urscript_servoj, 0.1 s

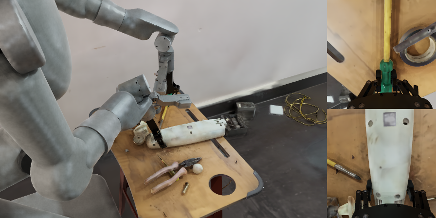R joints 12 -2 -47 -75 72 28 -64, 378 37 32, 36 9 -93, -17 -97 -16, 59. L joints -55 20 83 -35 24 -19 -58, 499 231 19, 2 -7 -100, -80 59 -6, 16. Camera 44 -714 795, 33 72 -62, 91 -42 0
servoj([0.2055, -0.0295, -0.8181, -1.3148, 1.2617, 0.4883, -1.1145]) # right
rq_move(39) # right
servoj([-0.9642, 0.3566, 1.4509, -0.6146, 0.4107, -0.3324, -1.0045]) # left
rq_move(194) # left

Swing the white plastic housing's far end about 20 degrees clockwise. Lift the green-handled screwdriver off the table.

servoj([0.2276, -0.0530, -0.8215, -1.2792, 1.2868, 0.4113, -1.1488]) # right
rq_move(89) # right
servoj([-1.0193, 0.3349, 1.4254, -0.5417, 0.3734, -0.3772, -1.0494]) # left
rq_move(255) # left
